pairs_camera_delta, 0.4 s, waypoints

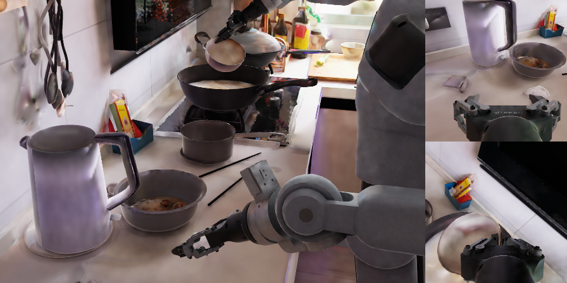R 14 -335 1700, -78 58 22, -34 -70 62, 6. L -38 180 944, -61 29 74, 68 -30 67, 102. Camera 655, 1 -92 -40

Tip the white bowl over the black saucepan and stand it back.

R: position x=-1 y=+12 z=+16 rotation rx=-22.1 ry=+8.7 rz=-6.2 grip=-6
